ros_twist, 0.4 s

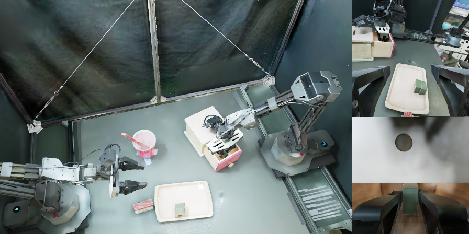R 57 -200 44, 0 -2 -100, 26 -97 2, 20. L -32 147 212, -13 -96 -24, -97 8 21, 61. Camera -442 141 1094, 57 -15 -81, -25 -97 0

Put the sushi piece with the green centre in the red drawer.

right_twist: {linear: {x: -0.002, y: 0.001, z: -0.002}, angular: {x: 0.00, y: 0.01, z: -0.01}}
right_gripper: {position: 0.035}
left_twist: {linear: {x: 0.000, y: 0.000, z: 0.000}, angular: {x: 0.00, y: 0.00, z: 0.00}}
left_gripper: {position: 0.061}
